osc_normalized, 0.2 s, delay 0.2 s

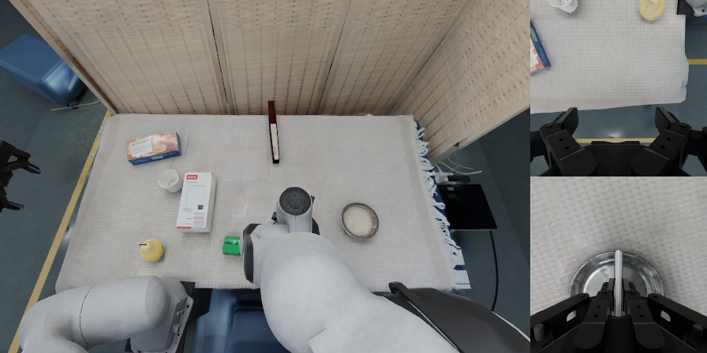R 263 -146 60, 5 -7 -100, -28 -96 5, 8. L 246 530 333, 0 0 -100, -100 -1 0, 85. Camera 79 -67 884, 40 2 -91, 7 -100 1

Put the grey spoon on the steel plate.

[-0.002, 0.004, -0.020, -0.004, -0.004, 0.002, 1.00, 0.000, 0.000, 0.000, 0.000, 0.000, 0.000, -1.00]
